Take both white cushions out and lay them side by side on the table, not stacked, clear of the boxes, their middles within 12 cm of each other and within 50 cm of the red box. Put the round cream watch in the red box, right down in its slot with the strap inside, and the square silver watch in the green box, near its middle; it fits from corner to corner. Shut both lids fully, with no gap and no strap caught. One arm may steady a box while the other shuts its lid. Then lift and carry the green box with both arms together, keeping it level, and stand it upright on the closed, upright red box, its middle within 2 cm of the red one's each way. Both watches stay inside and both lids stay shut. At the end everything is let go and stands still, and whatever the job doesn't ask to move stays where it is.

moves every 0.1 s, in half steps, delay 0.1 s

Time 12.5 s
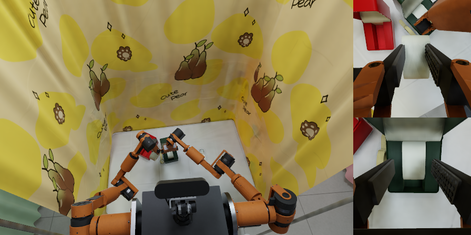C555 R475850419493596527597500524052e546773354 L455815403511598518588499452029e412786343

R500504504
R500504502
R500504504
R498502504
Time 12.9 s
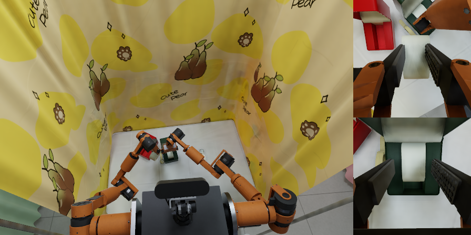C555 R475851420493596527597500524052e545773354 L455815403511598518588499452029e412786343

R498502502
R498504502
R500504502
R500504502
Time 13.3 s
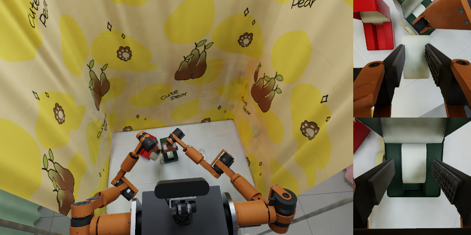C555 R475852421493596527597500524052e544772354 L455815403511598518588499452029e412786343

R500504504
R498504502
R498502502
R498502502
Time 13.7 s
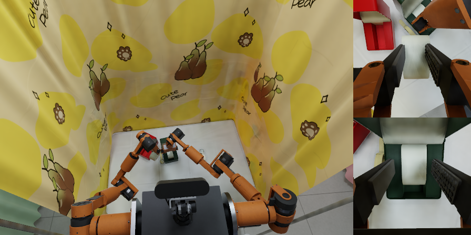C555 R475853421493596527597500524052e544772354 L455815403511598518588499452029e412786343

R500502502
hold
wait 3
R500502502
R500504502
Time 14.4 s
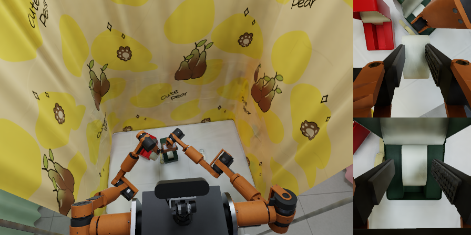C555 R475853422493596527597500524052e544771354 L455815403511598518588499452029e412786343

R502504502
R500504502
R500504502
R502506502
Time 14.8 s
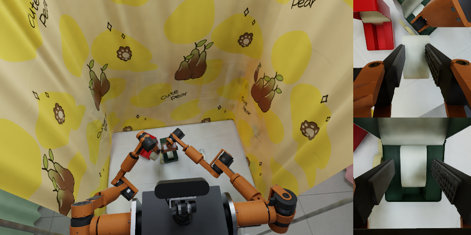C555 R475854422493596527597500524052e544771354 L455815403511598518588499452029e412786343

R502506502
R500504502
R502504502
R502504502500498500500
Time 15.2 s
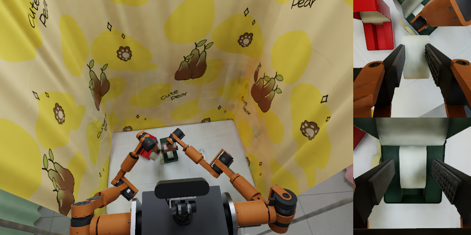C555 R475855422493596527597500524052e543771354 L455815403511598518588499452029e412786343

R500506502
R500506502
R500504500
R500504500
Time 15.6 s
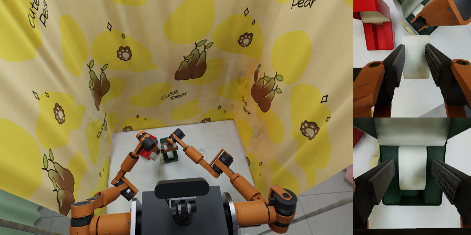C555 R475856423493596527597500525052e543771354 L455815403511598518588499452029e412786343

R500506502
R500506502
hold
R498502502
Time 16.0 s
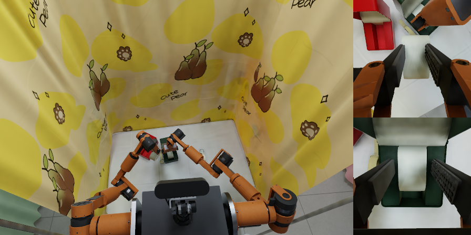C555 R475856423493596527597500524052e543771354 L455815403511598518588499452029e412786343

R498504502
R500504502e497504492
R500504500
R498504500
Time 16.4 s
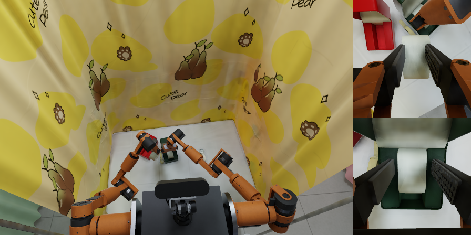C555 R475856424493596528597500525052e542770354 L455815403511598518588499452029e412786343

R500504500
R500504500
R500506500
R500506500
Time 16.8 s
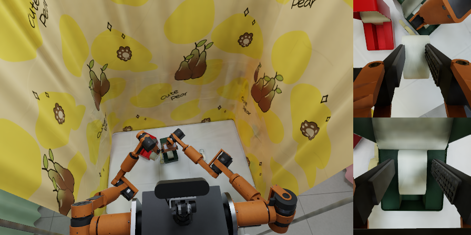C555 R475857424493596528597500525052e542770354 L455815403511598518588499452029e412786343

R500504500
R500504500
R500504500
R500504500
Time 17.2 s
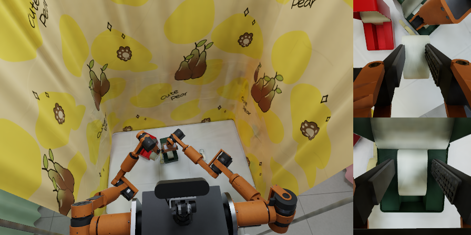C555 R475858424493596528597500525052e541770354 L455815403511598518588499452029e412786343

R500504500
R500500500
R500500500
hold
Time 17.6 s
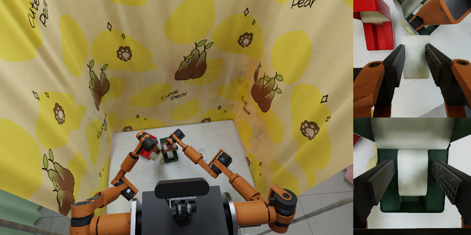C555 R475858424493596528597500525053e541770354 L455815403511598518588499452029e412786343

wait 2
R500500500500500500493
R500498500500500500493
R500494500500500500482
R498494500500500500486
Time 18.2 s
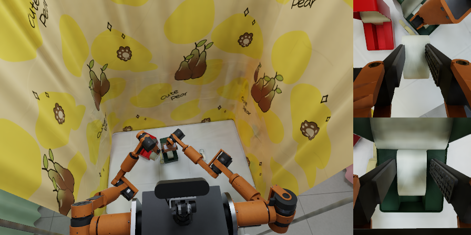C555 R475857425493596528597500525043e541770354 L455815403511598518588499452029e412786343

R500496500500500500474
R500496500500500500480
R500496500500500500482
R500498498500500500482
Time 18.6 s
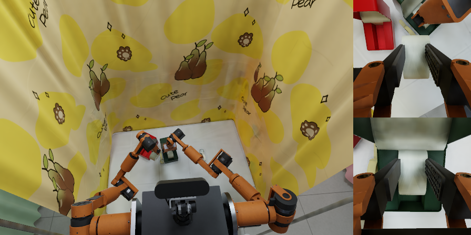C555 R475857425493596528597500525035e542770354 L455815403511598518588499452029e412786343

R500494498500500500482
R500488500
R500476500
R502466500
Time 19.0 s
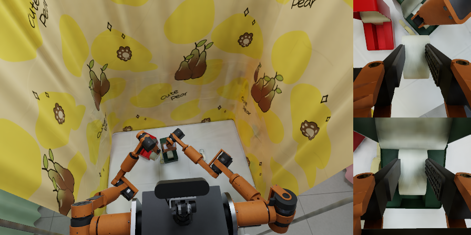C555 R475854424493596528597499526035e542770354 L455815403511598518588499452029e412786343

R502462500
R500460502
R500462500
R500460500
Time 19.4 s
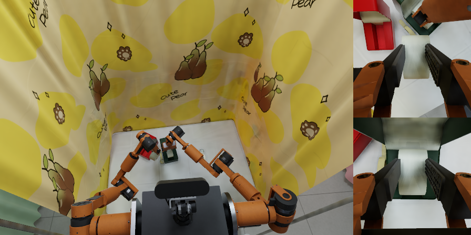C555 R475847423493596527597500526035e543770355 L455815403511598518588499452029e412786343

R502478500
R502494502
hold
hold
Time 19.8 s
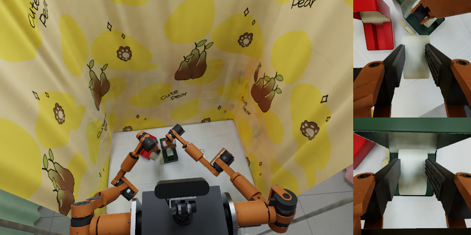C555 R475843424493596528597500526035e543769356 L455815403511598518588499452029e412788340

hold
L490518495500490500490e497514484
L465560479500464498490e488544447
L435604457498440498490e479572404
L415620435498432500491e477578378
L417606432500438502491e479566382
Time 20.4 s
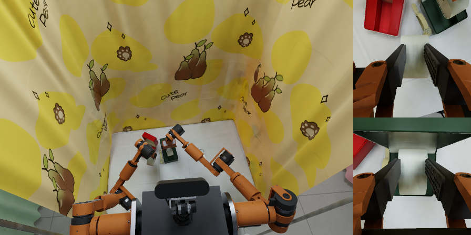C555 R475843424493596528597500526035e544769356 L443833395504598521599498489026e409796328

L442570447500460502491e486540417
L478528476500484502490e495514465
L496506496
hold
